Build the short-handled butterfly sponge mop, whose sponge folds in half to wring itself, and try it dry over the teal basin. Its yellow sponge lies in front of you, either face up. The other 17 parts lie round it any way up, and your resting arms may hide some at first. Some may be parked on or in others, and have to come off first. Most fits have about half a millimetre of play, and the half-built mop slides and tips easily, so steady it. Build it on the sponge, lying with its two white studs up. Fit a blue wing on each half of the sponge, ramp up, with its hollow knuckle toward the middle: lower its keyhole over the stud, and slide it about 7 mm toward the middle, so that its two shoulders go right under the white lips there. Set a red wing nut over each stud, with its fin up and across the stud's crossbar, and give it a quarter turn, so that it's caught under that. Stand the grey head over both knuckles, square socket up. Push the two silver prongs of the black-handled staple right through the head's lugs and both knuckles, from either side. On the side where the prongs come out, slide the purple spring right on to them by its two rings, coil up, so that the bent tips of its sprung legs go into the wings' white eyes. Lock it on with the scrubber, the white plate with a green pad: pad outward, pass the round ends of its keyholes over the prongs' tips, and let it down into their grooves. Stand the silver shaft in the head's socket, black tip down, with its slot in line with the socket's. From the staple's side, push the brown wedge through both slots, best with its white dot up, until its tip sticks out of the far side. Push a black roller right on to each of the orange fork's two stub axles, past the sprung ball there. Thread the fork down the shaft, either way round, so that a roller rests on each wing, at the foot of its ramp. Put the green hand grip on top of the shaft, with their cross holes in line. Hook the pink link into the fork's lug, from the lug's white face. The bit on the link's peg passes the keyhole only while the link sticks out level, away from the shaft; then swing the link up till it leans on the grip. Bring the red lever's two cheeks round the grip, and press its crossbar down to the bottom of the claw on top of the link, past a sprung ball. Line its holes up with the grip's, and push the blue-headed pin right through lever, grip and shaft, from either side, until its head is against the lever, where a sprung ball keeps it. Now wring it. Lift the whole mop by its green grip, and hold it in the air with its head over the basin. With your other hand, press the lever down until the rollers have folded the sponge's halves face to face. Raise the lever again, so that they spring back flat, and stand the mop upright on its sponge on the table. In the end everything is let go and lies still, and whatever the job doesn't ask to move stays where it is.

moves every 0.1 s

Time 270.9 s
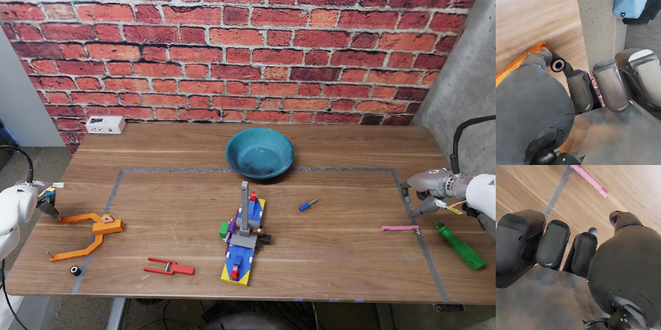C549 R609675367499600500490500400025e624630247 L345707385477597489445496583018e380631268

L500503500
L500503501
L500502501
L500502501
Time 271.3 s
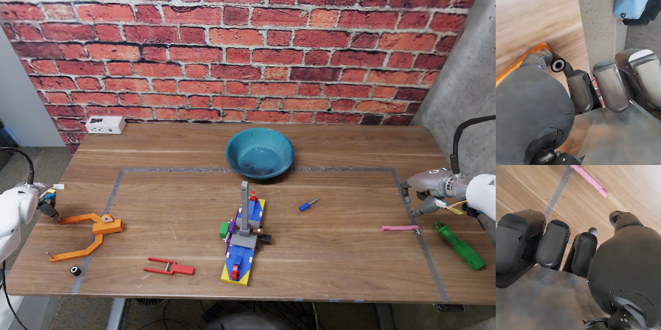C549 R609675367499600500490500400025e624630247 L345709385477597488445497583018e380632268

L501501502
L501501502
L500501502
L500501502
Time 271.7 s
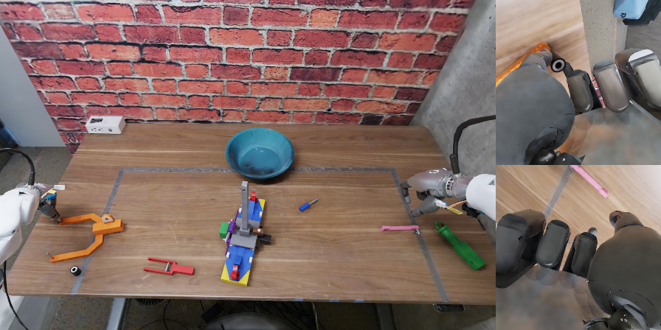C549 R609675367499600500490500400025e624630247 L345710385477597488445497583018e381632268

L500501502
L500502503
L500502502
L501503502
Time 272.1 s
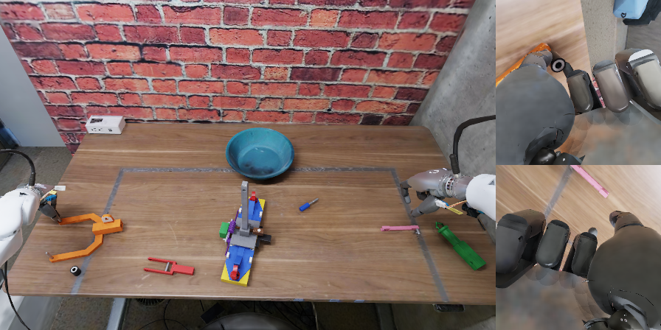C549 R609675367499600500490500400025e624630247 L345710385477597489445497583018e381633269

L501504502
L501505501
L500504501
L500504501
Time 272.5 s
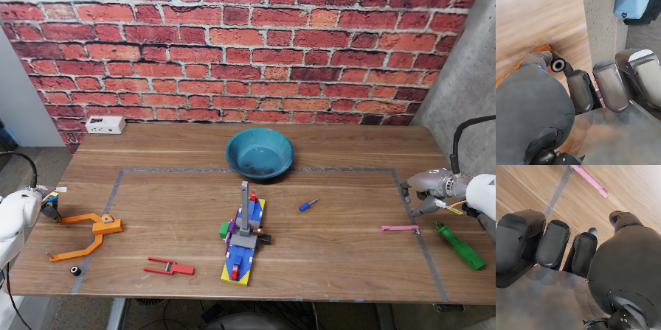C549 R609675367499600500490500400025e624630247 L345712385477597489445497583018e382634269

L500504501
L500504501
L501505501
L501505501
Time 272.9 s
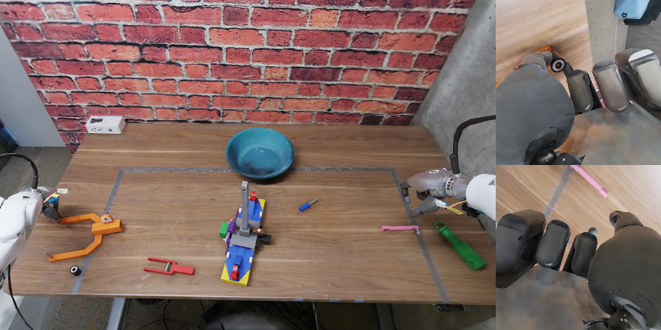C549 R609675367499600500490500400025e624630247 L345714385477597489445496583018e382634269

L501505501
L501505501
L501505501
L501505501
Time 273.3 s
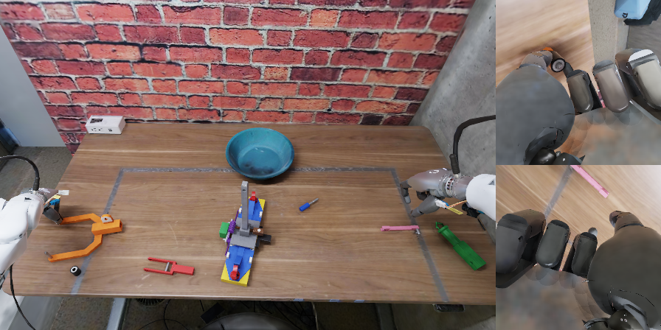C549 R609675367499600500490500400025e624630247 L345716385477597489444496583018e383635270

L501505501
L501505501
L501505501
L501504500
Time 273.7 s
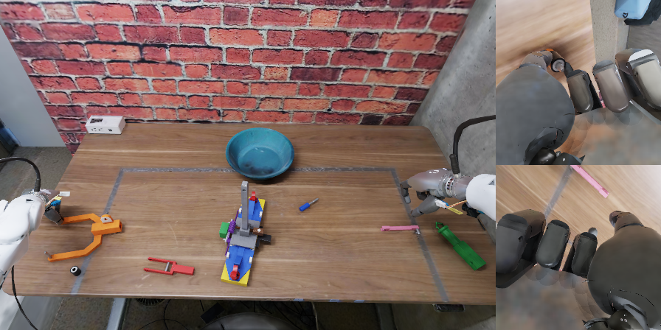C549 R609675367499600500490500400025e624630247 L345717386477597489444496583018e383636270

L502505499
L502505499
L502505499
L502504498
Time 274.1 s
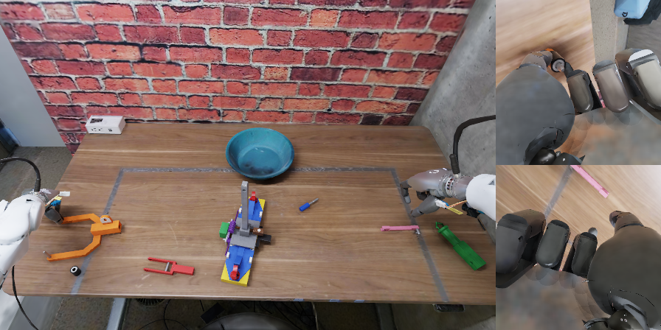C549 R609675367499600500490500400025e624630247 L345717386477597490445495583018e383636270

L502504498
L502505498
L502505498
L502504498
L502504498
L502504498
L502505498
L501502499
L499500499500500500490
L499500499500500500518
L500501499500500500518
L500501500500500500514
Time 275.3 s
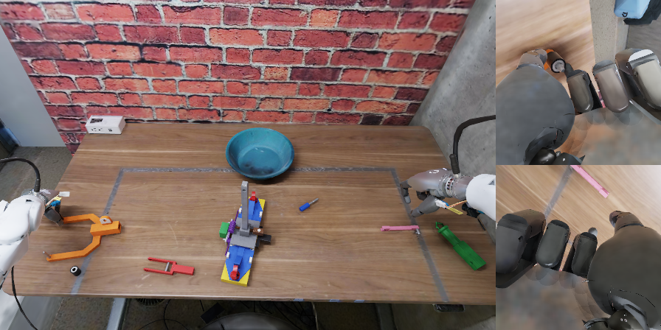C549 R609675367499600500490500400026e624630247 L345717386477597490445496583029e383636270

hold
hold
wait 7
L503487501
L507474503
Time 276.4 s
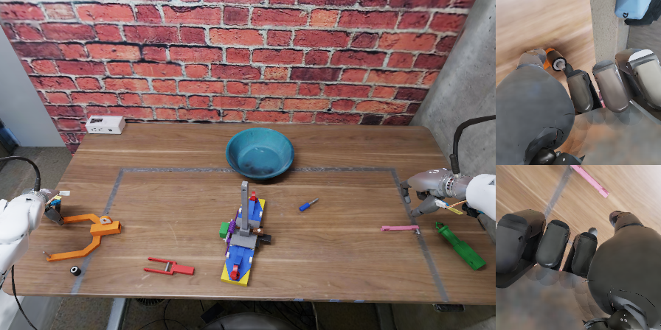C549 R609675367499600500490500400026e624630247 L346715386477597489444496583031e382635269

L520471496501507498509
L533477487501513495509
L538491471500518494505
L539499463500521493500
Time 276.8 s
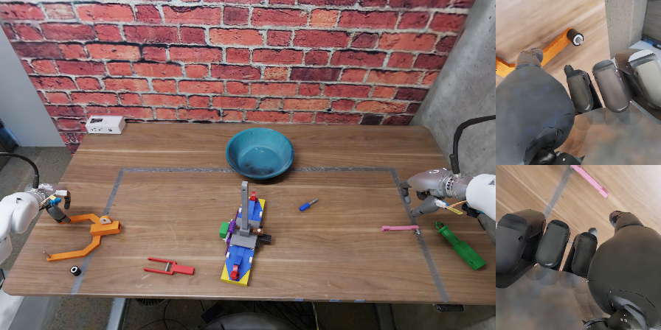C549 R609675367499600500490500400026e624630247 L360706381485599496461498592039e377627259

L535504452499521494500
L531505446499520494500e495492454
L528505441499520495500e501506450
L525504439501518493500
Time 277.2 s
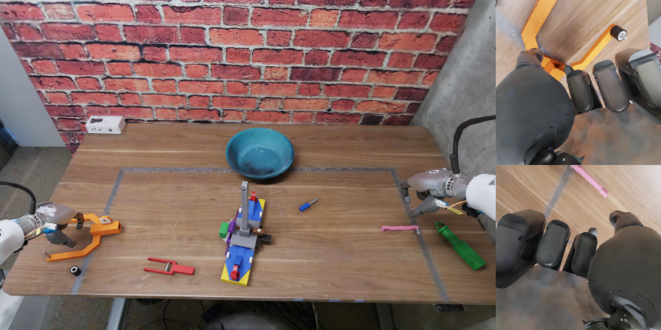C549 R609675367499600500490500400026e624630247 L373707362493600500489499599039e374623243

L518501446501514495500
L513503451500512497500
L510503463500509498500
L506504472499507498500
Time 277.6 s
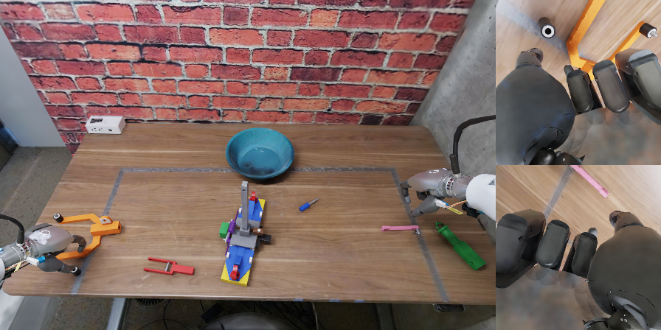C549 R609675367499600500490500400026e624630247 L378707345498600502505498600039e375623231

L503502485499503499500
L499501494
L499501498
hold
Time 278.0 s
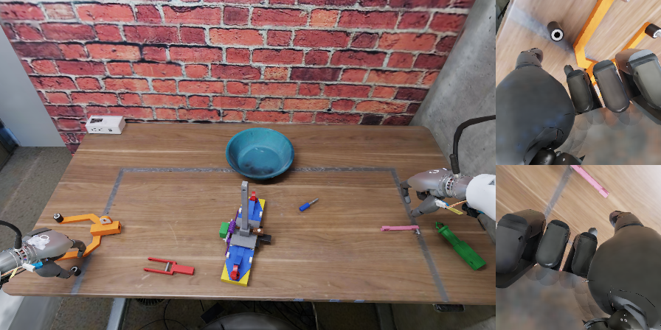C549 R609675367499600500490500400026e624630247 L378708343499600501507499600039e375623230

hold
L495508499
L490515500500501499500
L487518500
L488516501
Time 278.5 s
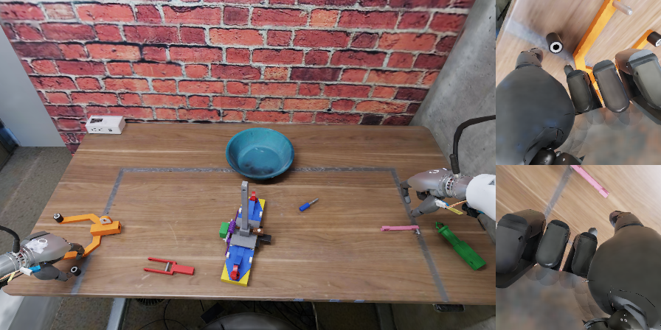C549 R609675367499600500490500400026e624630247 L375713343500600502507498600039e375623233

L491512501
L495511501
L498509501
L499509500
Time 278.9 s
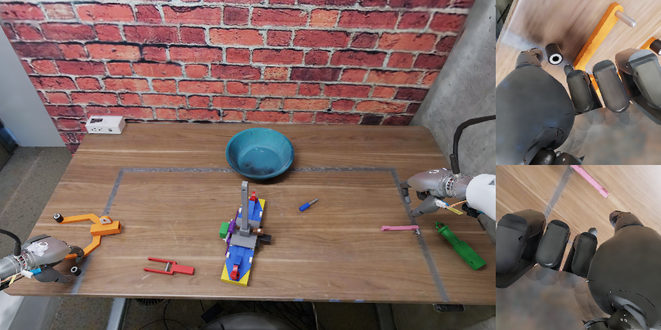C549 R609675367499600500490500400026e624630247 L373717343500600501507499600039e375624235

L499507501
L499507501
L499507501
L499505501e502507502
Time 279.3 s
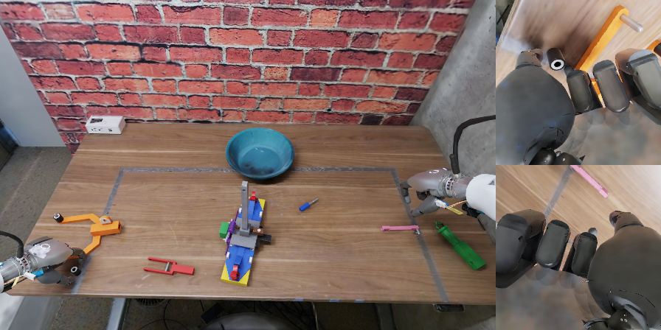C549 R609675367499600500490500400026e624630247 L373720343500600501507499600039e375625236

L499503501e502507501
L500501502
hold
hold
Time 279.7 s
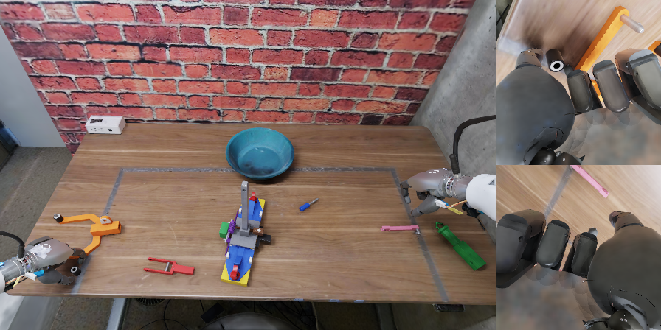C549 R609675367499600500490500400026e624630247 L373720343500600501507499600039e375627236

L499500499500500500460
L499500499500500500460
L499500500500500500484
L500501500500500500484
L500500500500500500484
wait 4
L500490500
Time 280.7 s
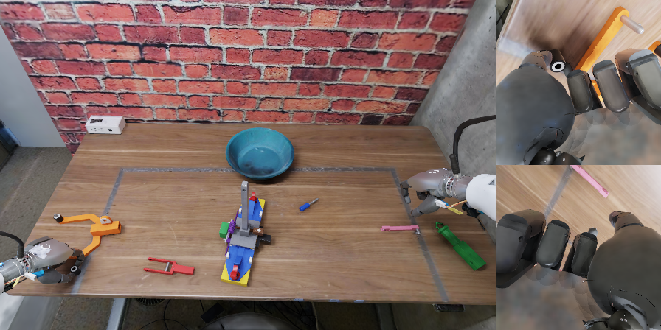C549 R609675367499600500490500400026e624630247 L373720343500600501507499600018e375626236

L500480500
L494476510501496501490
L488478518502491503490
L479483528504484505490
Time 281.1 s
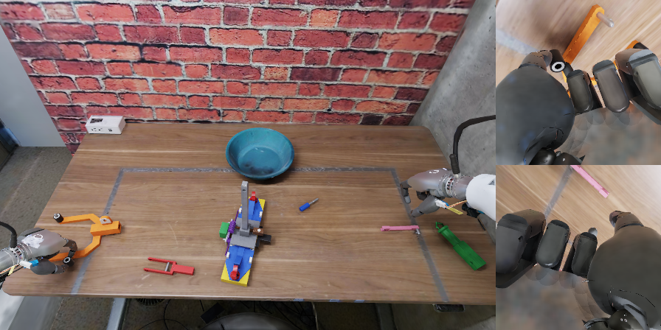C549 R609675367499600500490500400026e624630247 L370713347498600502501498600018e375625234

L475487533505479505490
L473488531505474504490
L474487527505471502490
L477488516504467499490
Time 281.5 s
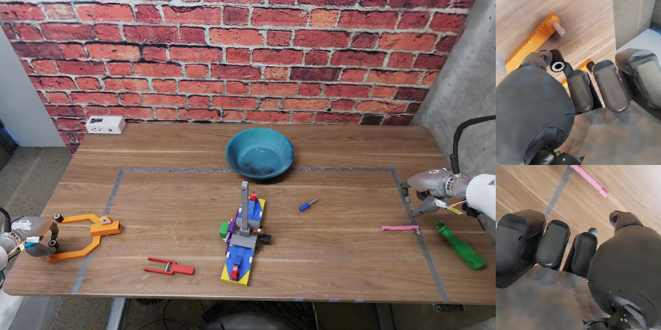C549 R609675367499600500490500400026e624630247 L355708358489599505459491591018e378633233

L479489508503465497490
L489493497502469495490
L497496492501473494490
L502499489500480494490
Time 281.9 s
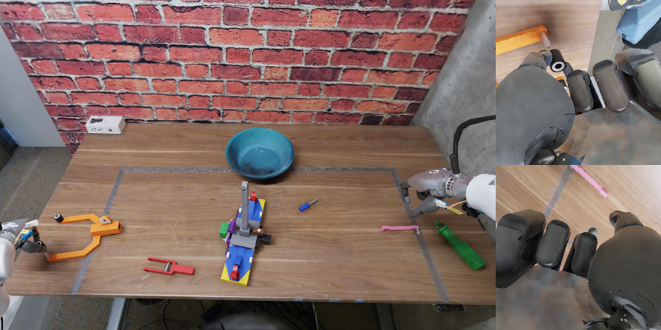C549 R609675367499600500490500400026e624630247 L349706355494600501424494565018e382640233

L505500491500486495490
L504499496501493497490
L504499501
L502499502
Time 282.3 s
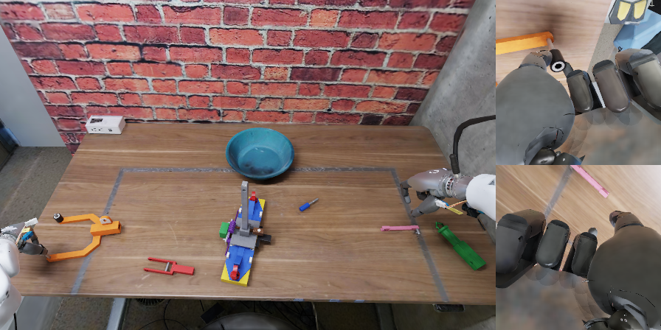C549 R609675367499600500490500400026e624630247 L350707353497600501418497558018e384643234

hold
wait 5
L500501499500500501490
L499503498
L500504498
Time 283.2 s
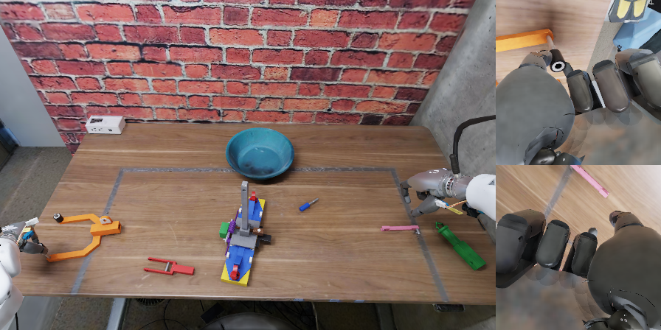C549 R609675367499600500490500400026e624630247 L350706354497600502418496558018e384643234

L500505498
L499505498
L498504498
L498503499
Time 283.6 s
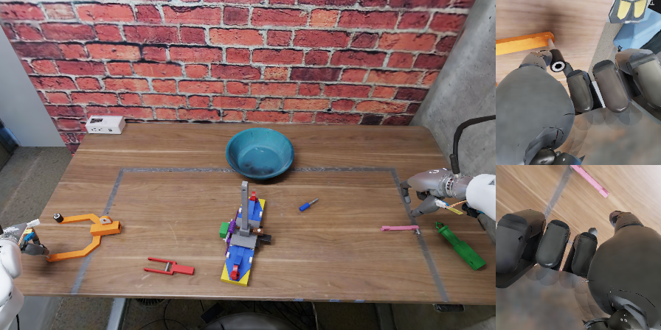C549 R609675367499600500490500400026e624630247 L350708354497600502418496558018e384643234

L499503499
L499504499
L499504499
L499503500
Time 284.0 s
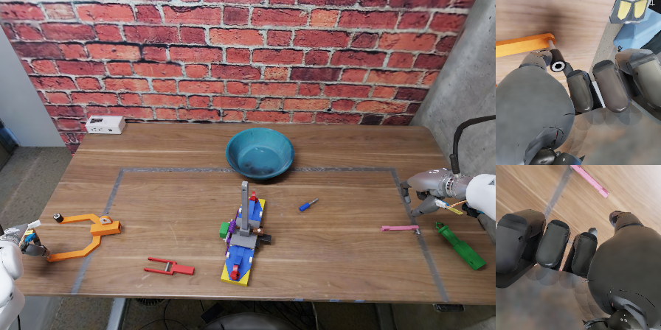C549 R609675367499600500490500400026e624630247 L350709354497600502418496558018e384644234

L499503500
L499503500
L498503499
L499504499
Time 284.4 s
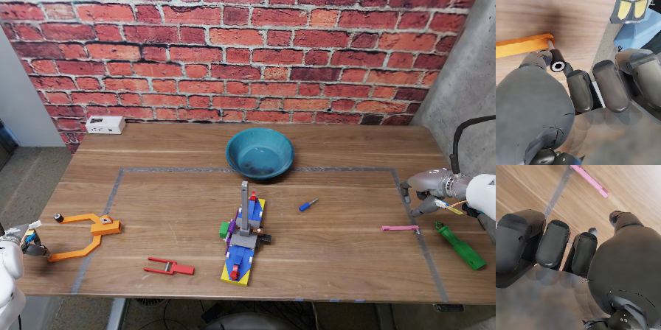C549 R609675367499600500490500400026e624630247 L350709354496600502419496558018e385644234

L499505499
L499506499
L499506499
L499506499
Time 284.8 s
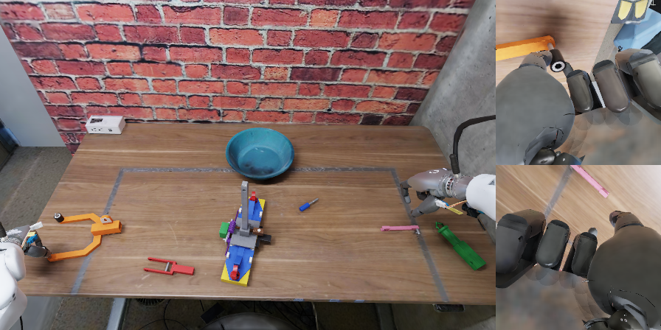C549 R609675367499600500490500400026e624630247 L350711354496600502418496558018e385644234

L499506499
L499506499
L499506499
L499506499
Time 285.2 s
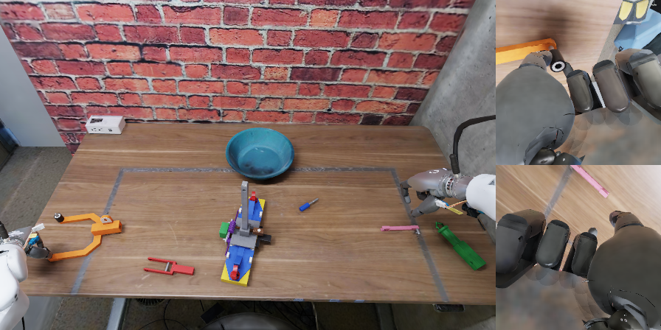C549 R609675367499600500490500400026e624630247 L350713354497600502419496558018e385645234

L499506499
L499506498
L499506498
L499507498
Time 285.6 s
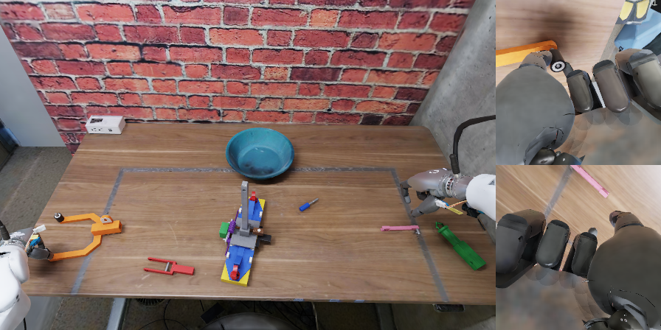C549 R609675367499600500490500400026e624630247 L350714354496600502419496558018e386646234

L499507498
L499507498
L499507498
L499507498
